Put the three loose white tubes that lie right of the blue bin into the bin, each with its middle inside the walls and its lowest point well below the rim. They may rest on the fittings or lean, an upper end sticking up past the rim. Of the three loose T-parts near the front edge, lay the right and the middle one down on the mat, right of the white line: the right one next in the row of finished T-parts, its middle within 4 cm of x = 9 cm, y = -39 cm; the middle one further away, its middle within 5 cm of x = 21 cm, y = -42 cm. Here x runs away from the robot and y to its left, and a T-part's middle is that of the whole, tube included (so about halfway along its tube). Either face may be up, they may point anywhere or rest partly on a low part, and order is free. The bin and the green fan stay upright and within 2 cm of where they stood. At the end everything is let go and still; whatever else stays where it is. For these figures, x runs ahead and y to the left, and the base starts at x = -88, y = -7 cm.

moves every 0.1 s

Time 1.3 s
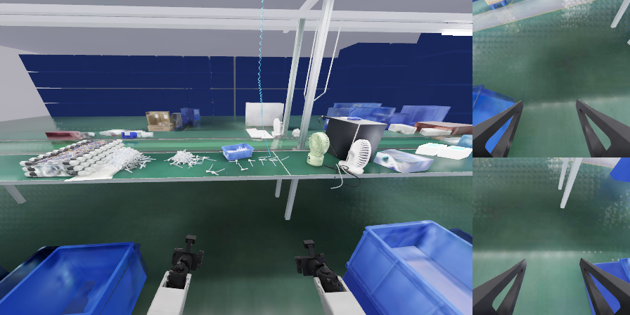C524 R588690363507564576599487502089e579656213 L441684366491559581598518498089e448656214 E500524

R499492501500497496500 E500499
R499487501499493493500 L499502498
R500480502499491490500 L499502496
R506478502499492489500 L499502495
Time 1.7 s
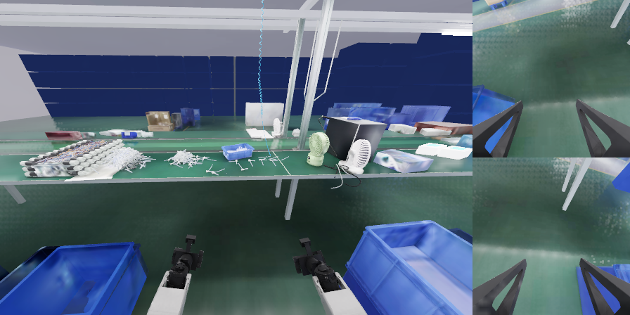C524 R586685363507565576597478510089e585655213 L441683366491558581598518498089e448656214 E500524

R506475504499492490500 L499502494499500500500
R502474505499491491500 L499503492
R502473505499491490500 L499504491497500500500
R504472504500492489500 L499504490
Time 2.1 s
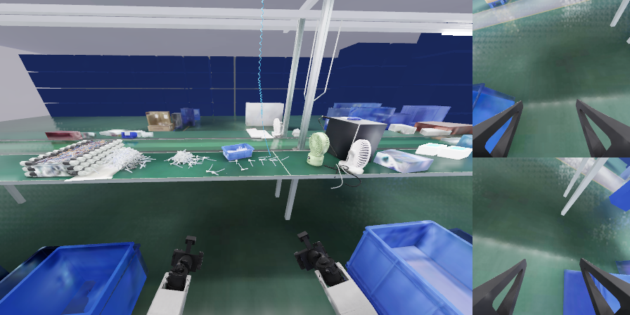C524 R585675364507564576591465522089e597652216 L442683364491560580598518498089e448656212 E500524

R504470504500492489500 L499503489
R503470504499492490500 L499503488498499500500
R502469505499492490500 L499504487497500500500
R504466507500492490500e521490515 L499503487497500500500
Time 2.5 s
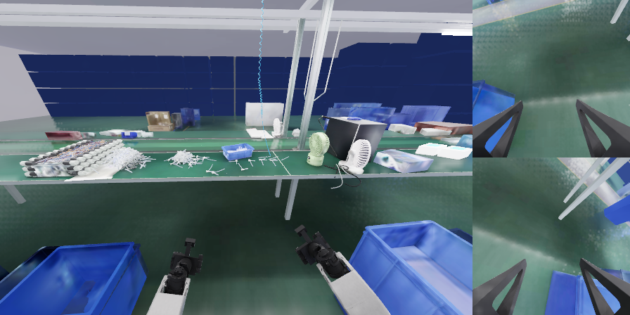C524 R584663365507564576582453533089e608649221 L442683361491562578598518497089e448656209 E500524

R503465506499491490500e496500512 L499502487497500500500
R501466506499492490500 L498503486497500500500
R495467505499492492500 L499504485497500500500
R495466505499492492500 L498504484497499500500
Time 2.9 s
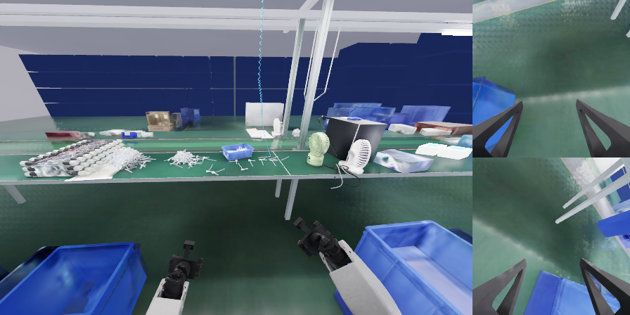C524 R584652366506565576572444542089e608648225 L442683357491564577598518497089e448655207 E500524

R500464505496492491500e498497524 L499504484497500500500
R502464506492492491500 L499503484497500500500
R501461507490492492500 L499503484497500500500
R500458509491492492500e519480544 L499503484497500500500
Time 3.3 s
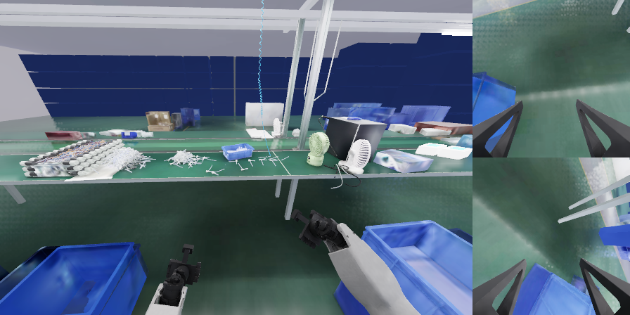C524 R581640367504573569559443557089e611645236 L442683351491566574598518496089e447655203 E500524

R505457509492492492500e524475543 L499504484496500500500
R503460508491491492500 L499504484496500500500
R503461507490492493500 L498503484497500500500
R506458508490494494500e515470543 L498503484497500500500
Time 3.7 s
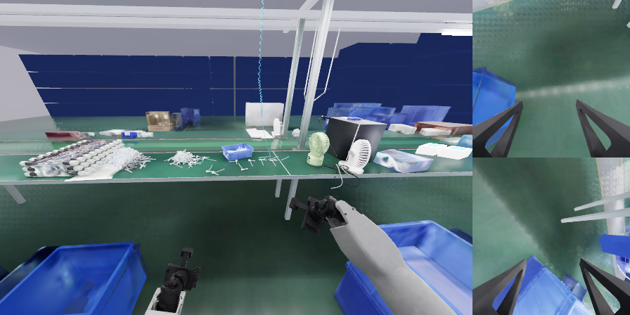C524 R579626368503580559545446571089e620635252 L442683346491569572598517495089e447654199 E500524

R507457508490497497500e507473543 L499504484497500500500
R502457509491499500500 L499503485497500500500
R500461508492498501500 L499503485497499500500
R509473503493501499500e522448509 L499500489
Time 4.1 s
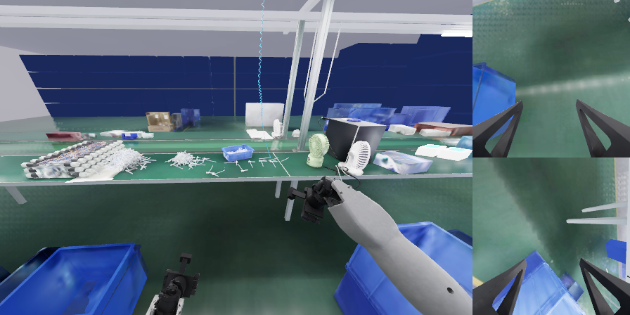C524 R576617370502588547540456581089e625624265 L440690342492572569598517494089e444655196 E500524

R516467507495502500500 L499499489498500500500
R506477503495503500500 L499497492
R500479501493499501500 L499497491498500500500
R501482501495500500500 L500498493
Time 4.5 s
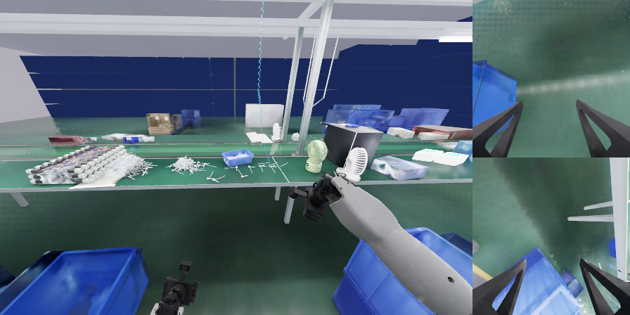C524 R581619371501591542540461583089e632619267 L442698340491573568598517494089e448654194 E500524

R502487500496503499500 L501498495
R505478503496501500500 L500498492498499500500
R500486500494500501500 L500497493
R502488500495503500500 L500496496
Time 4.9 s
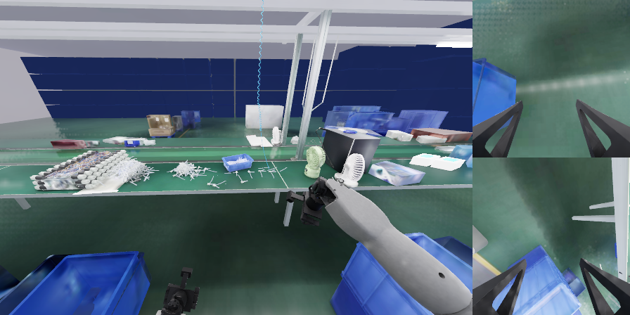C525 R578627370501593537540465585089e629621267 L440711335491573567598517495089e447656191 E500524

R506478503496502501500 L500497493
R500485499494502500500 L500497494
R501479501493499501500 L499496492498500501500
R503479502495501500500 L500496494
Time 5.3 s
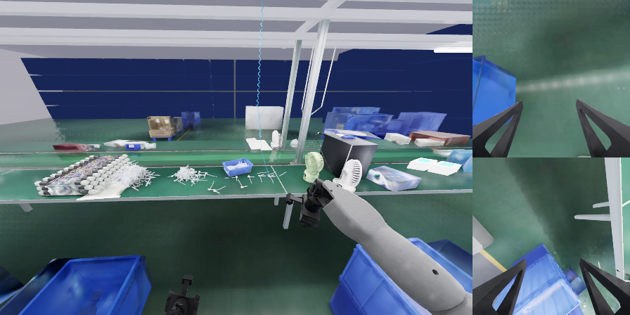C525 R579631373500595531539472587089e631620270 L442720336491575566598517494089e451655194 E500524

R504483502497504499500 L500496497
R506479504496502500500 L499495497
R499489498493502501500 L500494497
R501480501493500501500 L500495495499500500500
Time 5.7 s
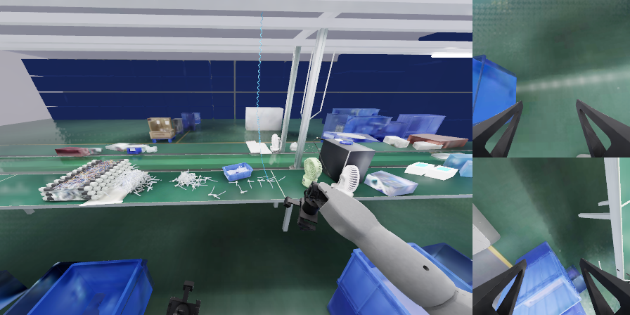C525 R584637369500597525541477588089e635619267 L446730331491575566598517494089e456656192 E500524

R504478503495503499500 L500496496
R504475504494500500500 L500495496e508469507
R505480502494503500500 L501494498e508469509
R503479502493501501500 L504494496499500499500
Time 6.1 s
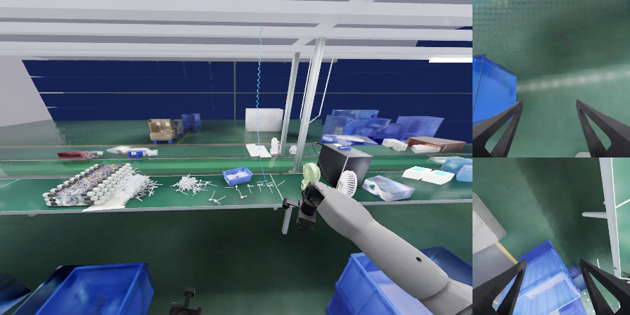C525 R579638376500598518539483590089e631614277 L442738335490575565598517495089e455654200 E500524

R504482501495503499500 L501495497
R503486500496503499500 L500494499
R503483501495503500500 L500495499
R499484499493501501500 L501494498499500500500
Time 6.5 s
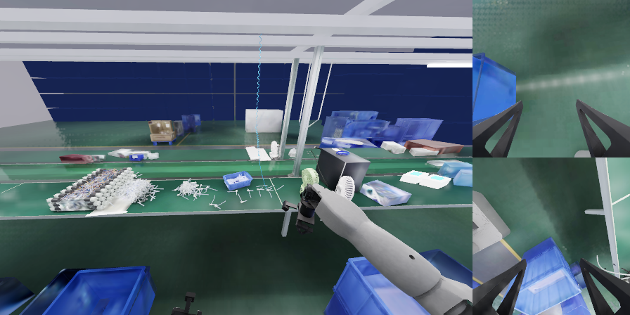C525 R580650372501599512541488591089e632620274 L443753330491576565598517495089e457660200 E500524

R501483500493501500500 L501494498
R503480503496502500500 L501494499
R503482503496502500500 L501494499
R501486501496501501500e504476507 L501494500e502487505
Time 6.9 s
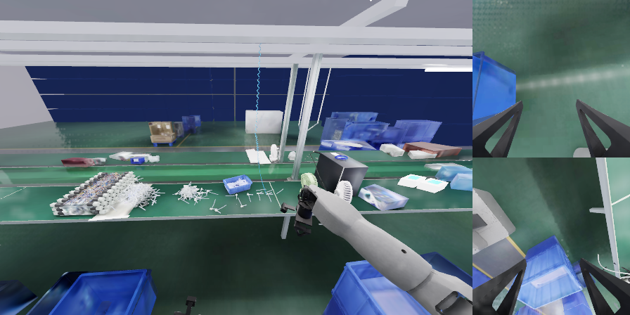C525 R579652375500600507541494591089e630616278 L442759332491576564598517494089e456658206 E500524

R502489501495501500500 L501497499
R504487501495501500500 L501498499e502489505
R503486502496501500500 L500499499
R505487503497502500500 Le502488508
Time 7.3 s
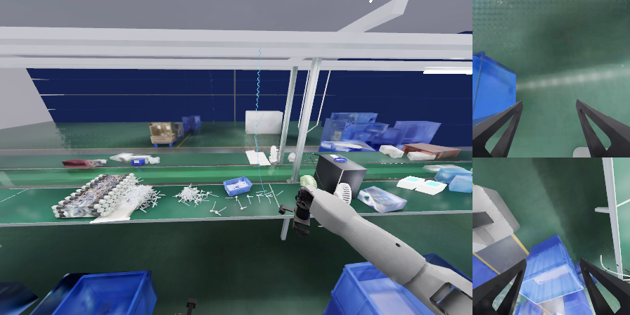C524 R577656375500600501541499591089e628616280 L441766332491576564598517494089e455661209 E500524

R505491503
R503495500 Le501497502
R501499499 Le500502499
Le500504498
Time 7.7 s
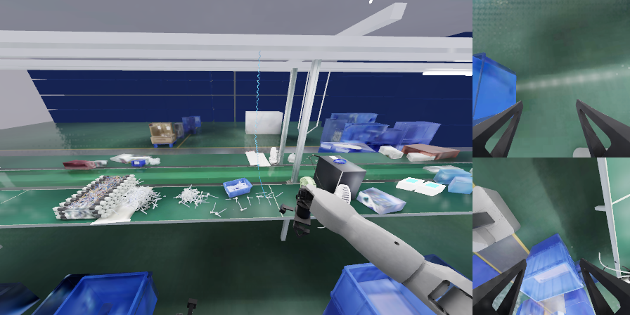C525 R578655370500600500543499590089e627614274 L441766328492576564598517493089e453659206 E500524

R502500499 L500503499e500505498
R502500499 L500502499e500505497
Le500505496
L500498501e499505496
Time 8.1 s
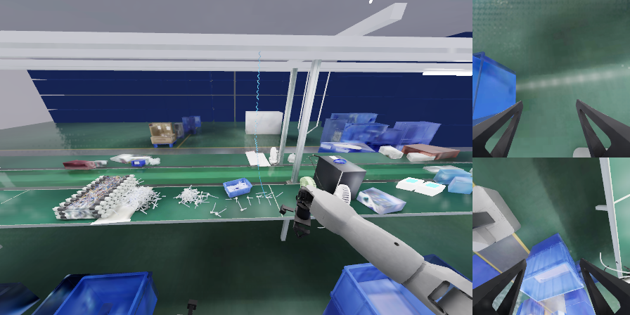C525 R579656369501600500543500590089e627614274 L441767328492576564598517492089e454659207 E499525

R501498501 Le499506496
R501498501 Le499506495
Le499506495
Le499506495
Le499506496
E442641
E442641
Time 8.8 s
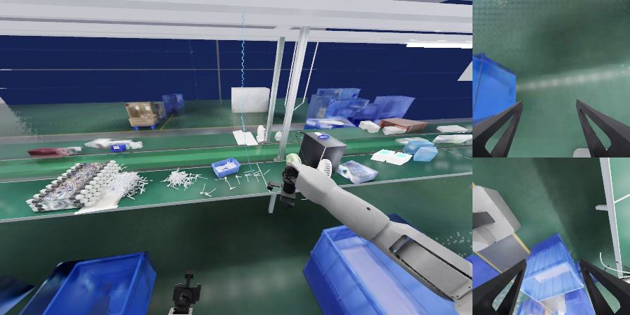C533 R565656375501600500535500594089e622614284 L432766322486576563599517501089e455658202 E494535

E470598
E500524
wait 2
B505501499
B510502499
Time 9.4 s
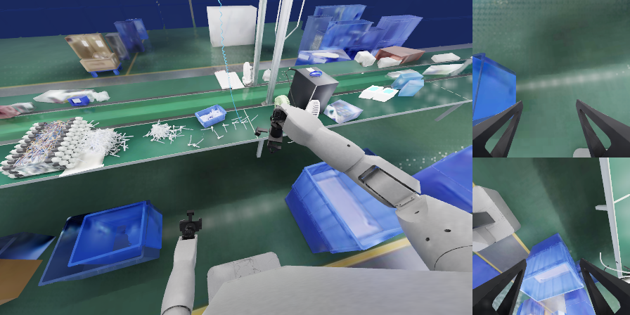C553 R553649378501600500524500597089e620607295 L427759310479576561598517513089e465652193 E488553

B515502500
B518503500
B519504500
B520505500
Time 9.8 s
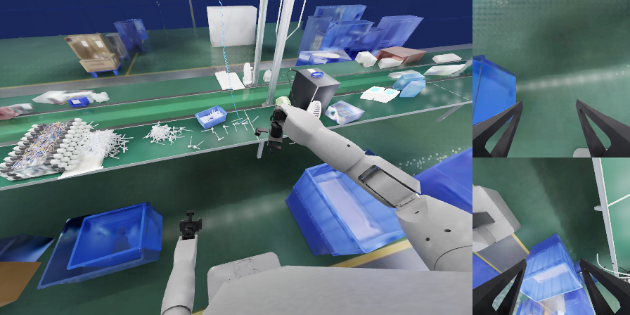C553 R548651379501600500523500597089e615609297 L422761310478576561598517514089e461654194 E488553

B520505500
B520505500
B520505500
B520505500
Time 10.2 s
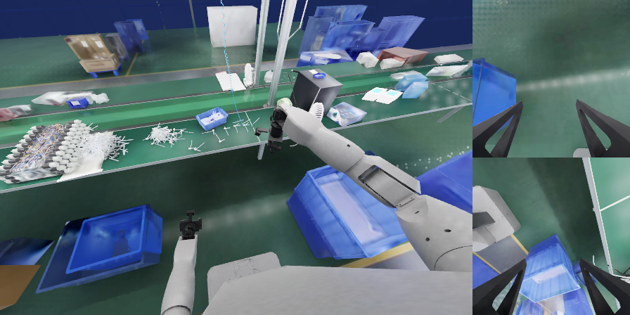C553 R552651378501600500525500597089e619609295 L426761311479576561598517512089e462654194 E488553

B520505500
B520505500
B520505500
B520505500
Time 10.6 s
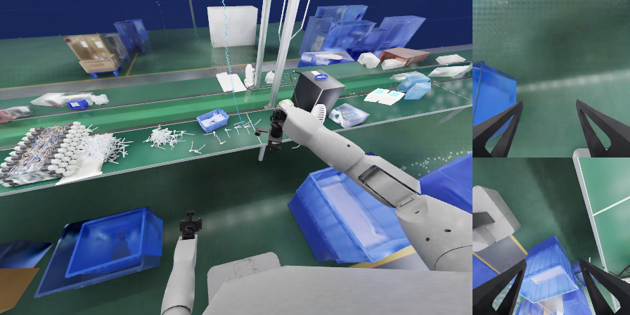C553 R548649378501600500524500597089e615608295 L422760310479576561598517513089e459652193 E488553

B520505500
B520505500
B520504500
B520504500
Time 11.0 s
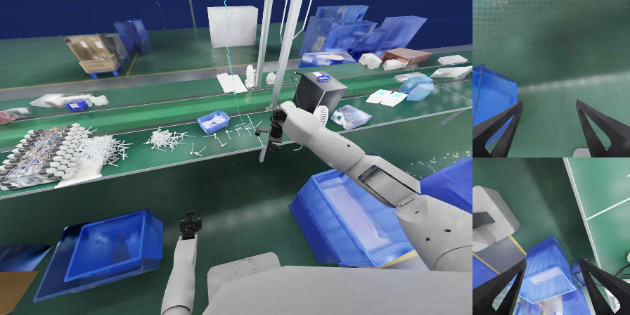C553 R551649382501600500524500597089e618607299 L425759314479576561598517513089e462652197 E488553

B520504500
B520505500
B520505500
B520505500
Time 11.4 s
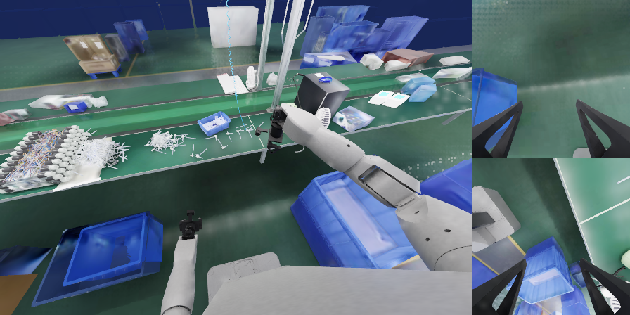C553 R549647380501600500523500597089e617605298 L423758311478576561598517514089e462650195 E488553

B520505500
B520505500
B520505500
B520505500
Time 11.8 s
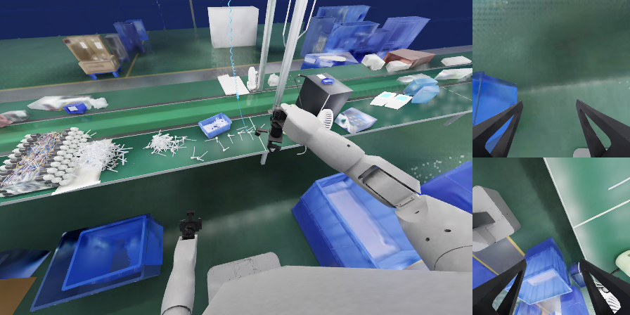C554 R550650380501600500524500597089e617608297 L424760312479576561598517513089e461653195 E488553

B520505500
B520505500
B520505500
B520505500
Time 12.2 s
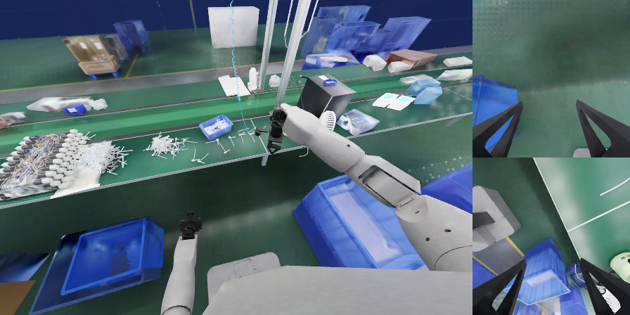C553 R551650379501600500524500597089e618608296 L425760310479576561598517513089e463653194 E488553

B520505500
B520505500
B520505500
B520505500
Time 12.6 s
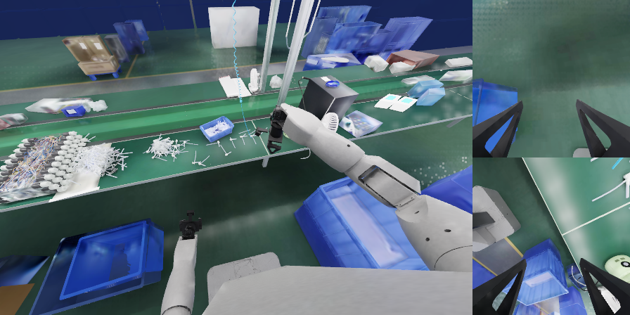C553 R549651381501600500522500598089e618609299 L424762310478576561597517515089e464654194 E488553

B520504500
B520504500
B520504500
B520505500
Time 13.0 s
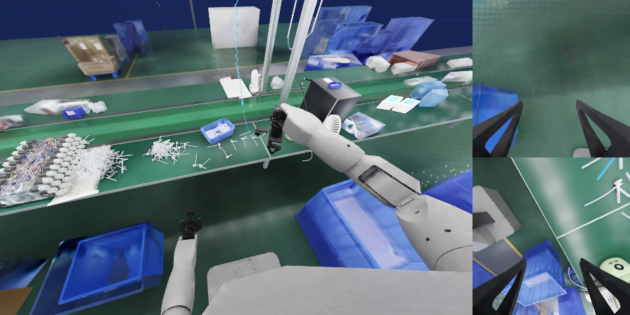C553 R548650380501600500524500597089e616608297 L422760311479576561598517513089e460653195 E488553

B520505500
B520505500
B520505500
B520505500
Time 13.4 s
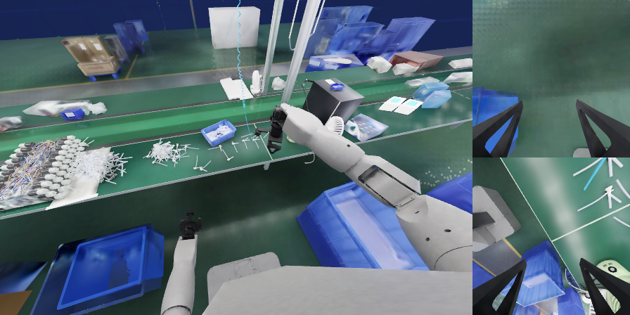C554 R552651377501600500524500597089e619609294 L426762309479576561598517513089e464654192 E488553

B520505500
B520505500
B520505500
B520505500
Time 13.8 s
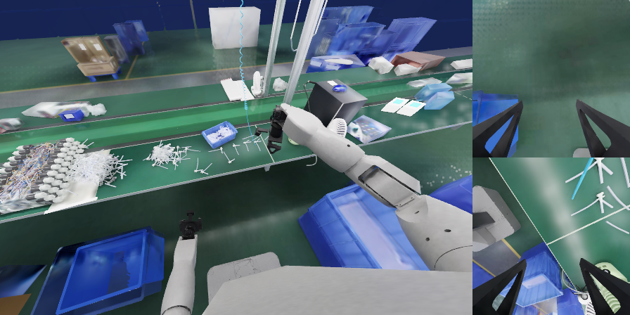C553 R551648381501600500523500597089e619606299 L425758311478576561598517514089e464650195 E488553

B520505500
B520505500
B520505500
B520505500
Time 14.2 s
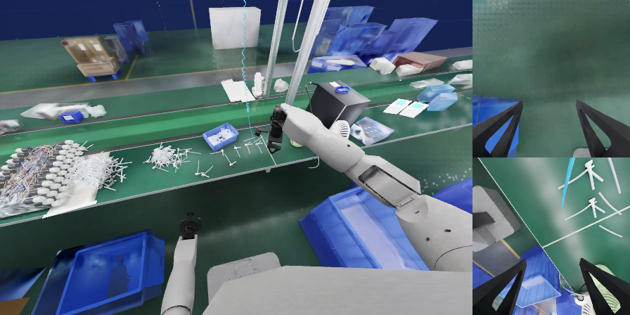C553 R550650380501600500524500597089e617608297 L424760311479576561598517513089e462653195 E488553

B520505500
B520504500
B520504500
B520504500
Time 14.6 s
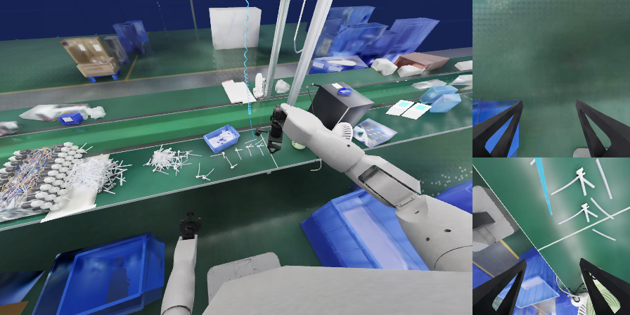C554 R545651381501600500524500597089e612609298 L419761313479576561598517513089e457654196 E488553

B520505500
B520505500
B520505500
B520505500
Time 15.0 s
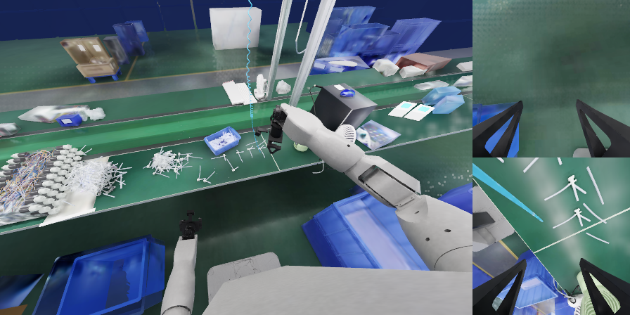C553 R550650382501600500524500597089e617608299 L424760313479576561598517513089e461653197 E488553

B520505500
B520505500
B520505500
B520505500
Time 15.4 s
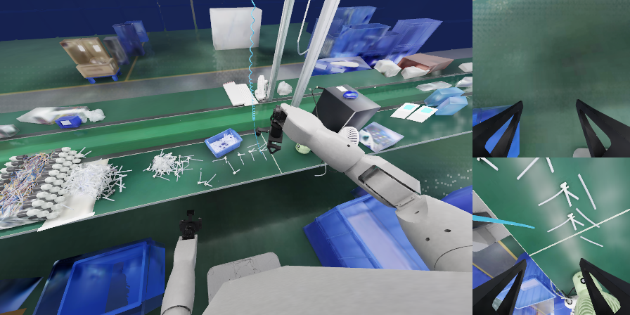C553 R551650379501600500525500597089e618608296 L425760312479576562598517512089e461653195 E488553

B520505500
B520505500
B520505500
B520505500
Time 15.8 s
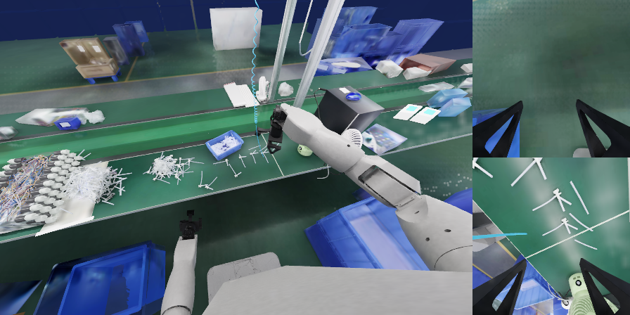C553 R551650380501600500523500597089e619608298 L426760311478576561598517514089e464653195 E488553

B520505500
B520505500
B520504500
B520504500
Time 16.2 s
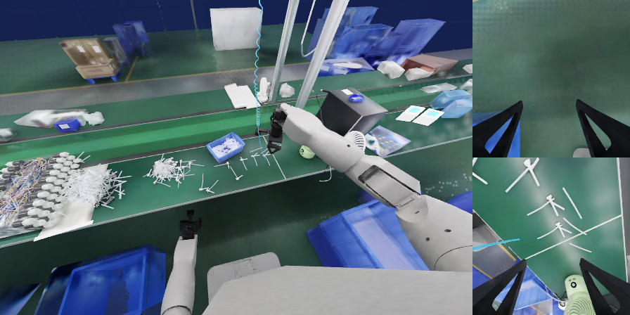C553 R547645384501600500524500597089e615604301 L422756315479576561598517513089e459648199 E488553

B520504500
B520505500
B520505500
B520505500
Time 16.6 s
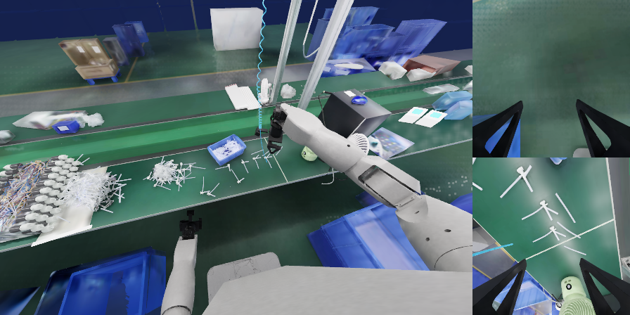C554 R551653377501600500525500597089e617611293 L424763310479576561598517512089e460655193 E488553

B520505500
B520505500
B520505500
B520505500
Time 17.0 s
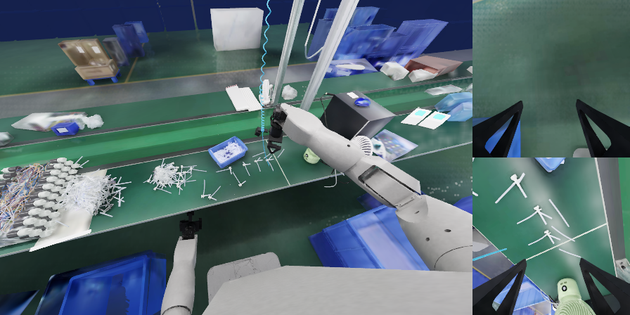C553 R550651379501600500523500597089e618609297 L424761309478576561598517514089e463654193 E488553

B520505500
B520505500
B520505500
B515504500
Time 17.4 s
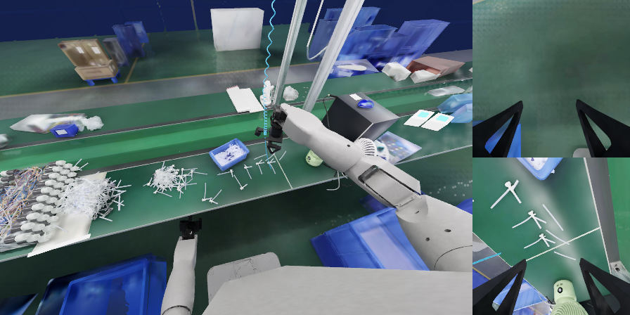C553 R549649382501600500524500597089e617607299 L423759313479576561598517513089e461652196 E488553

B510503500
B505502500
hold
hold
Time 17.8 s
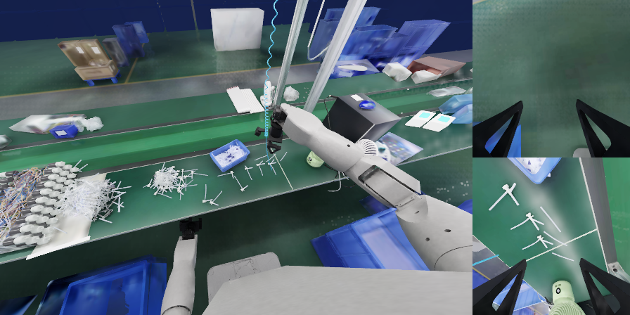C553 R551651379501600500524500597089e618609296 L425762311479576561598517513089e462654195 E488553

hold
R506503501500494501494
R512507503500488501494
R515510504500484500487
R518513502500483499491e515491498
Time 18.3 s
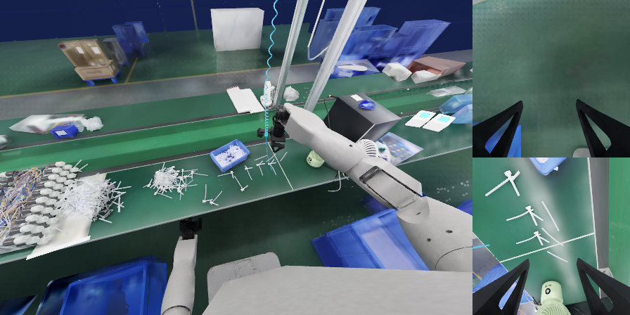C553 R554653381499600500506500600076e619610295 L425762311479576561598517513089e462654195 E488553

R516511502500482500487e517487500
R519506504500483499492
R519501510502483500487
R515504506501482500491
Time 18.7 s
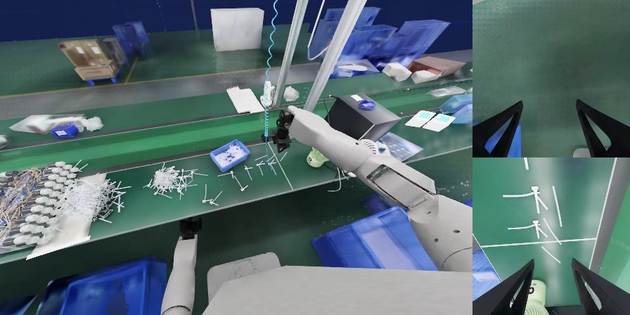C553 R560656382500600501479499598060e624606295 L425762311479576561598517513089e462654195 E488553

R513507503500482500487e512486502
R513508503500483500492e513484503
R517504505500483499488
R517500510501483500492
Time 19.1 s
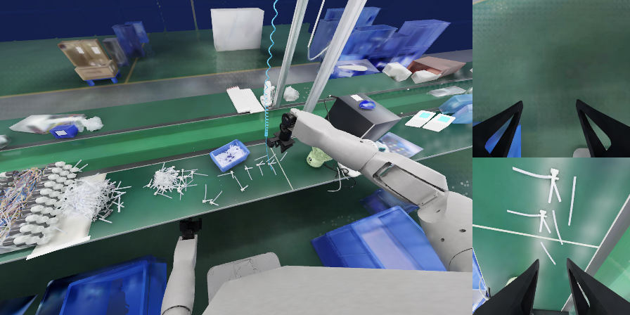C553 R565660383500600500454500589043e628602295 L425762311479576561598517513089e462654195 E488553

R515504507501482500488
R514508503500482500492
R515510502500482500488e510490500
R516509503500484500493e509488501
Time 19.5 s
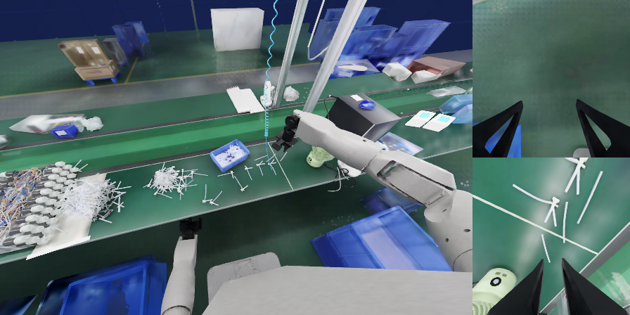C553 R570664383500600499432500573028e631600295 L425762311479576561598517513089e462654195 E488553

R513501505500490499500
R510497507501494500500
R507501505501493501500
R507504502500493501500
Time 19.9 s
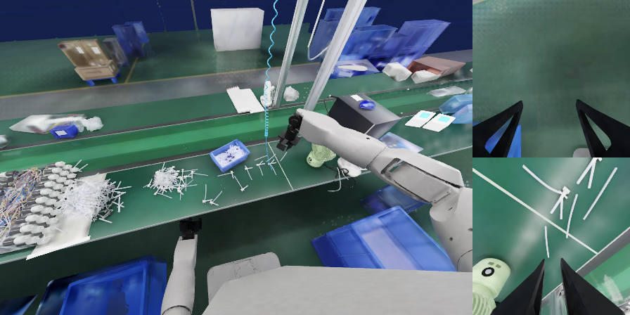C553 R573663386499600500424499565026e632598295 L425762311479576561598517513089e462654195 E488553

R507505501500494500500
R509505501500497499500
R509505501
R507505501500499500500
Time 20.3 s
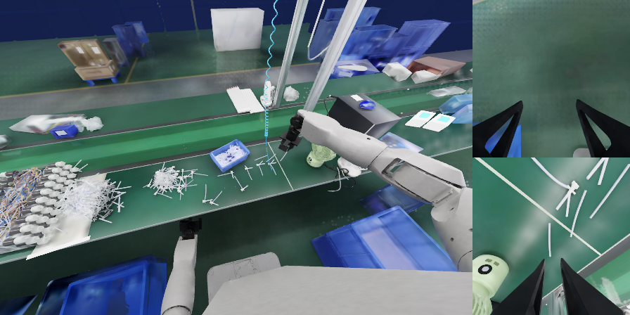C553 R575665386499600500421499562026e633597295 L425762311479576561598517513089e462654195 E488553

R505503501e503495501
R503503500e502495501
R502501500
R500497502
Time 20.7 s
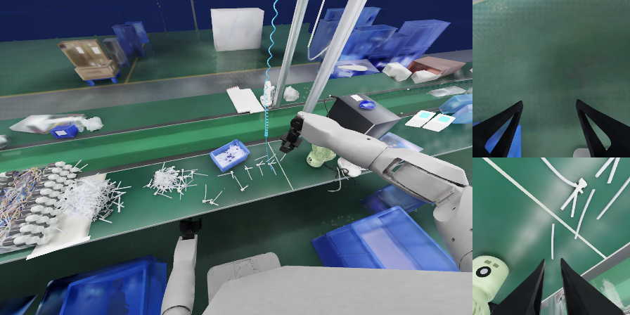C553 R577667385500600500420500561026e633596295 L425762311479576561598517513089e462654195 E488553

R500497502
hold
hold
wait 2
R499507499
